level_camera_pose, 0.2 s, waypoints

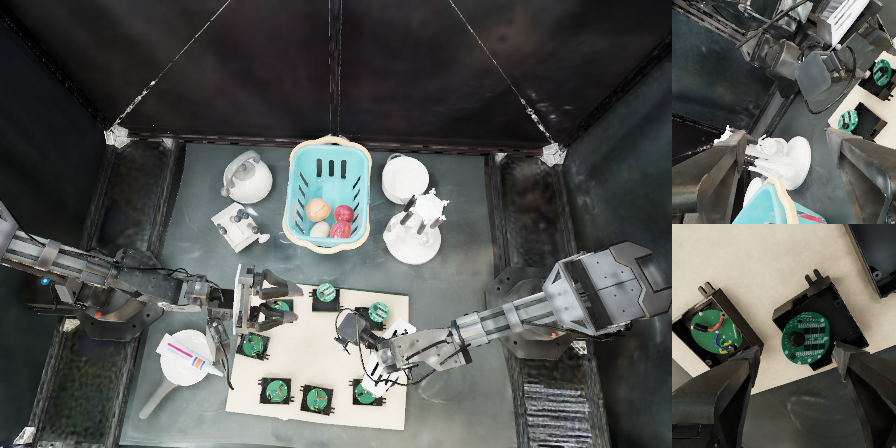R 110 910 20, -5 100 -5, 53 7 84, 54. L -67 738 116, 98 16 -9, -18 84 -52, 57. Camera 959, 1 94 34, 100 -1 0
R528728255495600495553507584054 L483685279598516491482584448057

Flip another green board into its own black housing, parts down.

R529732255497600496553505584054
